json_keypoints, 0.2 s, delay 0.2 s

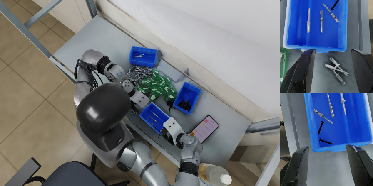R 165 -170 97, 1 55 -84, 98 -15 -9, 39. L 165 -15 96, -4 -61 -79, -100 -1 6, 38. Camera 30 -128 881, 23 20 -95, 67 -74 0
{"right": {"points": [163.9, -235.2, 197.4, 136.1, -165.1, 99.5, 194.3, -174.2, 94.3]}, "left": {"points": [170.6, 57.8, 191.3, 136.2, -15.7, 98.1, 194.6, -15.1, 94.5]}}

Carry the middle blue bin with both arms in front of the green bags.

{"right": {"points": [168.7, -235.7, 201.4, 142.3, -164.8, 103.6, 201.9, -173.5, 99.8]}, "left": {"points": [174.4, 58.9, 194.3, 140.0, -16.0, 102.2, 199.4, -15.3, 98.7]}}
